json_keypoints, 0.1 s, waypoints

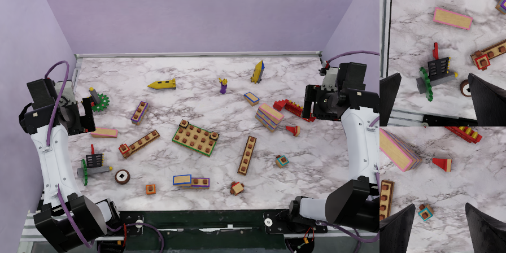R 301 -360 203, 56 -4 -82, -11 -99 -2, 65. L 258 399 199, 55 10 -83, 19 -98 0, 86. Camera -166 52 944, 50 -1 -87, -1 -100 0
{"right": {"points": [233.5, -354.6, 302.2, 306.0, -317.3, 204.3, 296.4, -402.1, 202.2]}, "left": {"points": [191.6, 386.3, 298.1, 267.8, 346.7, 198.9, 247.8, 450.8, 198.6]}}

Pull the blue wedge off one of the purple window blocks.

{"right": {"points": [236.4, -318.2, 291.4, 307.8, -268.8, 198.1, 310.3, -354.3, 194.0]}, "left": {"points": [191.5, 385.8, 297.8, 267.9, 346.1, 198.9, 247.7, 450.2, 198.3]}}
